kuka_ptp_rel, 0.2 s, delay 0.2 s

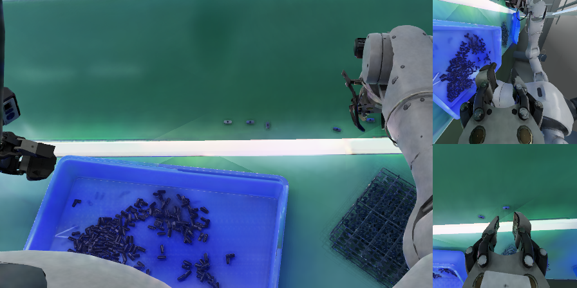R joints -25 -53 36 -51 -29 11 67, 573 -377 42, 27 -1 -96, -5 -100 0, 29. L joints 59 -31 -55 -89 -46 -5 -69, 382 184 209, 5 -95 -31, 2 -31 95, 28. Camera -3 -199 858, 53 14 -84, 7 -99 -12

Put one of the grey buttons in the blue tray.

R: PTP_REL {A1 0.74, A2 -1.61, A3 -0.25, A4 3.37, A5 -0.31, A6 -1.47, A7 -1.04}
R: GRIP(29.9)
L: GRIP(28.2)
